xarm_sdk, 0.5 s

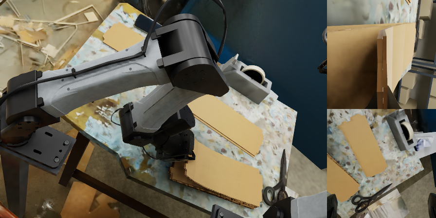R 353 -251 425, 36 8 -93, 81 -52 27, 94. L 184 -121 61, 21 -83 -51, 6 -51 86, 3. Camera -211 135 726, 59 -16 -79, 28 -88 39
right.set_servo_cartesian([352.6, -250.7, 425.2, 164.1, -14.4, 61.3])
right.set_gripper_position(809)
left.set_servo_cartesian([184.1, -120.9, 61.3, 121.0, -3.4, 12.5])
left.set_gripper_position(27)

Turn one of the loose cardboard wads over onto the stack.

right.set_servo_cartesian([352.7, -250.7, 425.3, 164.1, -14.4, 61.3])
left.set_servo_cartesian([182.2, -117.9, 57.5, 122.0, -3.0, 12.5])
left.set_gripper_position(191)
